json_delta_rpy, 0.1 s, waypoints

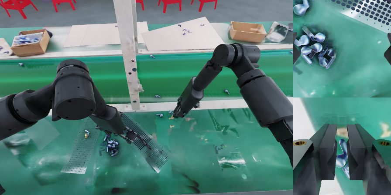R 634 -173 37, 4 19 -98, -98 21 0, 9. L 503 63 75, -1 -12 -99, -36 -92 11, 76. Base. Camera 308 -45 613, 58 1 -81, 1 -100 -1

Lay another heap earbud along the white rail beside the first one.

{"right": {"position": {"x": -0.3, "y": -0.9, "z": -0.4}, "rotation": {"roll": -0.2, "pitch": 0.0, "yaw": -1.0}, "grip": 0.01}, "left": {"position": {"x": 36.6, "y": 68.7, "z": -31.9}, "rotation": {"roll": 6.8, "pitch": -1.2, "yaw": -4.1}, "grip": 1.00}, "base": {"forward": -0.2, "left": -0.1, "turn_left": 0.0}}
